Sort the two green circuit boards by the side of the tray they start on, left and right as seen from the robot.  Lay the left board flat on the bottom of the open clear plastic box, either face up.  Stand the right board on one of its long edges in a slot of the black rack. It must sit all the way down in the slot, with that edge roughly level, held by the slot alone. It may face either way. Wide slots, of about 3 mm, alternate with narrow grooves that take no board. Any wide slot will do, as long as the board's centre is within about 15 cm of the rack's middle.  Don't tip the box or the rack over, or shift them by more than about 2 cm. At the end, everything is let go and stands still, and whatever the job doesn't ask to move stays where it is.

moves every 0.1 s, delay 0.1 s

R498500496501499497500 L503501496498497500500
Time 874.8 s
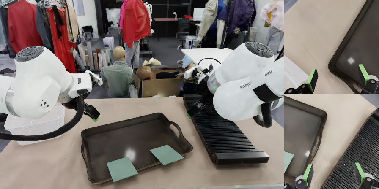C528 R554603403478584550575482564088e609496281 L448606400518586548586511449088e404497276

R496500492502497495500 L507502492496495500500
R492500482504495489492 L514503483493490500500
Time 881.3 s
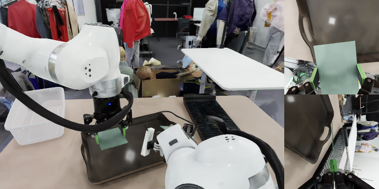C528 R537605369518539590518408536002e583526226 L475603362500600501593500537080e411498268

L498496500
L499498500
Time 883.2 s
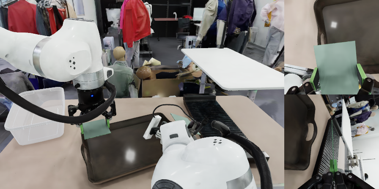C528 R543602375534529589538409515002e574533225 L460601372498600504593500537080e410498268

R509498509507511507499 L479501516502500501490
R505498508505508505499 L481501514
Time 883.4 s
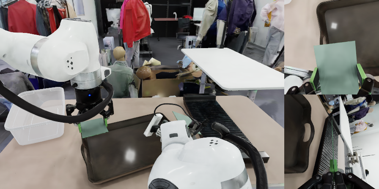C528 R545602376539527588543410509002e572535226 L457601374498600505593500537080e410498268

R504500509506508505499 L483501513502500500490
R510498508508512507499 L482501516
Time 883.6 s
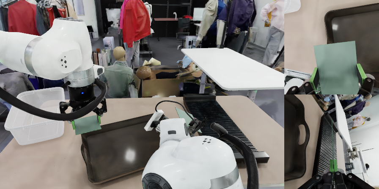C528 R546601378544525586548412502002e568537227 L453601378497600506593500537080e410498269

R505498506506509503499 L481501513
R502500508505508504499 L481502513501501501490
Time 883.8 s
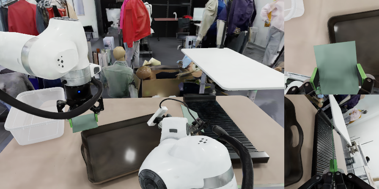C528 R548601379549523584550414494002e566538227 L448601381497600507593500537080e409497269

R509500509507512507499 L482500517
R507500507505509504499 L483501515
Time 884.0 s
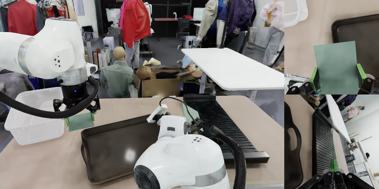C528 R549600381553522582553416488002e562540229 L445601383496600508593500536080e409497270

R503502509506508504499 L482502515501500500490
R508501508508511507499 L481501516503500501490
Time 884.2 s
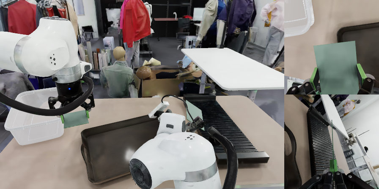C528 R551600383558520579555419481002e559542231 L440601386496600508593501536080e409497272

R506501506506509504499 L483500513
R503502510505509505499 L482502514
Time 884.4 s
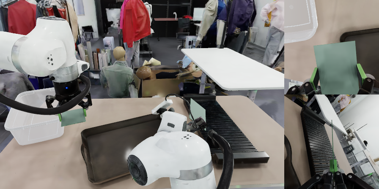C528 R553600384563519576557423472002e556544233 L436601389495599510593501537080e409497273

R508502508507511507499 L482501517501500500490
R506502506505508504499 L482500515
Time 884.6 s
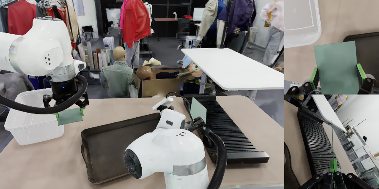C528 R554601386567519572558427465002e553545235 L432601391495599511593500537080e409497274

R505503509506508504499 L482501515502501500490
R508501508508512507499 L482500517
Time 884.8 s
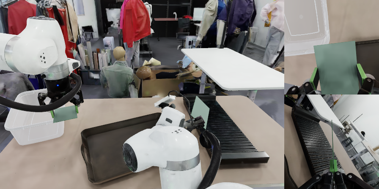C528 R556601387570518569558430459002e550547238 L428601395495599512593500537080e408497276

R505501507505509505499 L482501514
R503502510505508505499 L481502515501500501490
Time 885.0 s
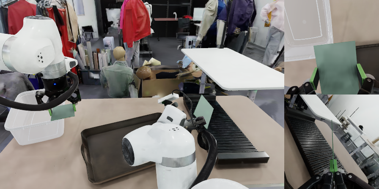C528 R558601389575519564558435451002e547549240 L423601398495599513593500536080e408497277

R509502507508511507499 L482500517
R507501505505509504499 L483500514
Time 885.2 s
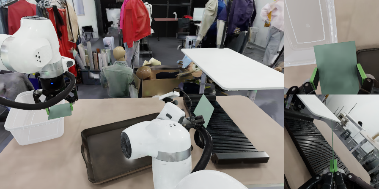C528 R559601390578519560558440445002e544550244 L420601400494599514593500536080e408497279

R504503510505509504499 L482502515501500500490
R507502508508512507499 L481501517503500500490
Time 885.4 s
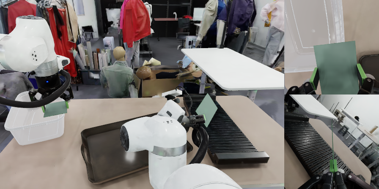C528 R561602392581520555556444439002e542551247 L415601403494599514593500536080e407497282

R505501506505509504499 L482501514
R505502510504508504499 L481502515
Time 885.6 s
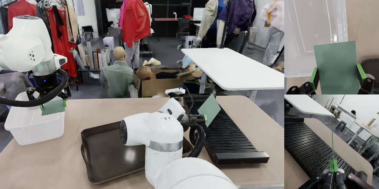C528 R562602393584521550553450431002e540552250 L411601406494598516593500537080e407497283

R508503507508511507499 L482500518501500501490
R506501506505509505499 L483500515
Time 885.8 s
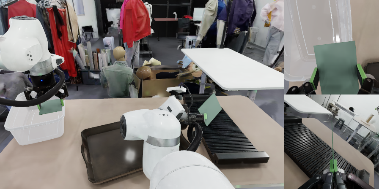C528 R564602395586523545551455426002e538553254 L407601409494598517593500537080e406497285

R504502510505509504499 L482502514502500501490
R507504508508512507499 L481501517
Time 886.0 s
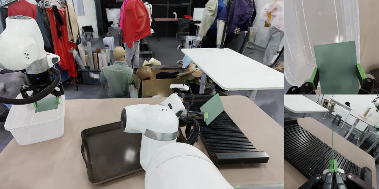C528 R565603397588524541547460422002e536554258 L403601412493598517593500537080e405498288

R505504506505508504499 L482501514
R506504510505508504499 L482502516501501500490
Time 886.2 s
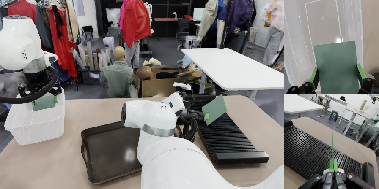C528 R567603398590527535543466416002e535555261 L398601415492598519593500537080e405498290

R507506507508511506499 L483500518
R505504506505509505499 L482500514
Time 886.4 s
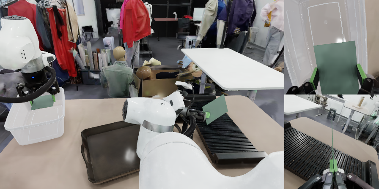C528 R568604399591528531539471412002e533556265 L395600418492598520593500536080e404498292

R506505511505509505499 L483503514501500500490
R506507506507511506499 L487500515
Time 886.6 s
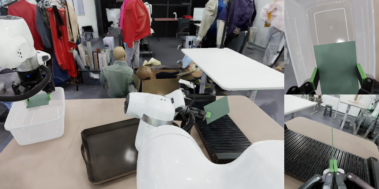C528 R570606402591532525533478408002e532557271 L390601421492598520593500536080e403499295

R505506506505509504499 L485500514502500500490
R505507510505509505499 L488502510
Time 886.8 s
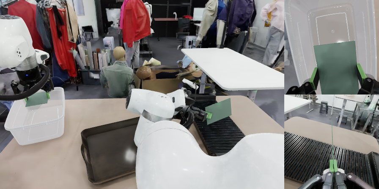C528 R571607402592534520528482406002e532557273 L387600423491597521593500536080e403499297

R506510507508512507499 L495501507
R506511507509514508499 L496500506
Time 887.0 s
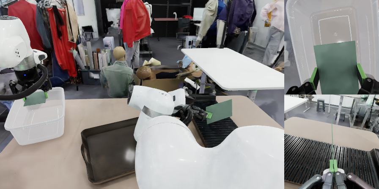C528 R573609404591537516522487403002e531557278 L385600425491597522593500536080e402500298

R505510508508513507499 L498502503
R501507503504508504499 L503502501
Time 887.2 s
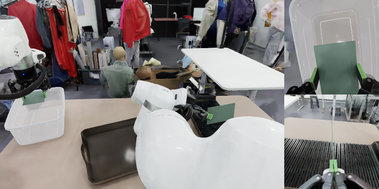C528 R574611405590542509513495401002e531558283 L383600426491597522593500536080e402500299

R499505500502504502499 L503501501
R499506499502503501499 L502501501
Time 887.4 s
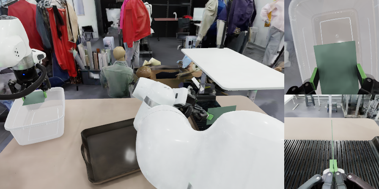C528 R574612406589544506508497400002e531558286 L383600426491597522593500536080e402500299

R501508501502504502499 L502501501
R502507502502503501499 L502501501
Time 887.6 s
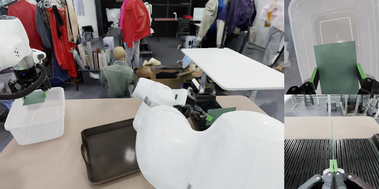C528 R574614406589545505506499400002e530558286 L383600426491597522593500536080e402500299

R500506502 L502501500
R499506500 L502501500
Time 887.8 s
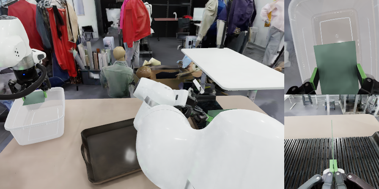C528 R575615406589546504504500400002e530559287 L384600426491597522593500536080e402500299

R499504500
hold
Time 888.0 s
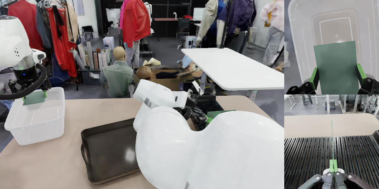C528 R575616406589546504505500400002e530559287 L384600426492597522593500536080e402500299

hold
hold
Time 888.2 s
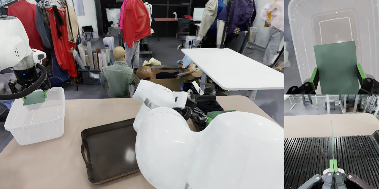C528 R575616406589546504505500400002e530560287 L384601426492597522593500536080e402500299

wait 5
L499508502
L499517504
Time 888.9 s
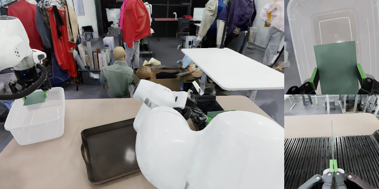C528 R575616406589546504504500400002e530559287 L384601426492597522593500536080e402500300

R500500501 L498529505
L498534504
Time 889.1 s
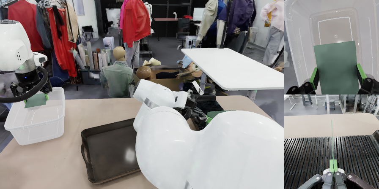C528 R575616406589546504504500400002e530559288 L384606427492597522593500536080e402501302

R500501501 L498533503
L499532502
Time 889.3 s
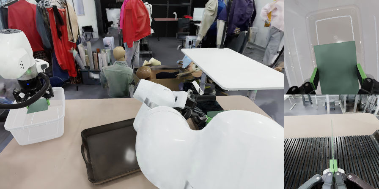C528 R575616407589546504504500400002e530559288 L384613427492597522593499536080e401502306

R500501500499501500499 L499529501
R500501500 L499526500
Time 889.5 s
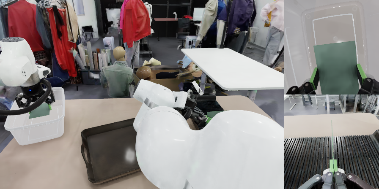C528 R575616407589546503504500400002e530559288 L384620428492597522593499536080e401503309

L498520501
L499510501
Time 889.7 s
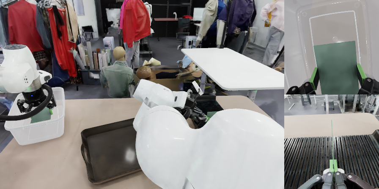C528 R575617407589546502503499400002e530559289 L384625428492597522593499536080e401504312

R500501500 L499508500
L499509500
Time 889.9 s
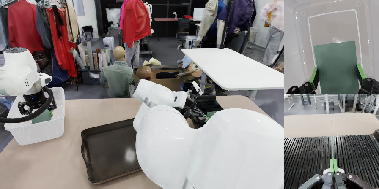C528 R575617407589546503503499400002e530559289 L384627428492597522593499536080e400505313

R500501500 L499512500
R501501500 L499510501
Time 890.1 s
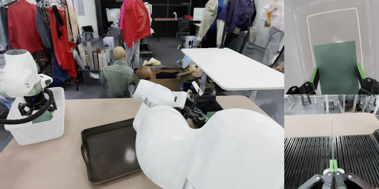C528 R574617407589546503503499400002e530560289 L384629427492597522593499536080e400506314

R501502500 L500506500
L499506500
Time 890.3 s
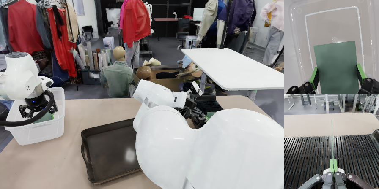C528 R575617407589546502503499400002e530560289 L384631428492597522593499536080e400506315

L499504500
R500501501 L499505500
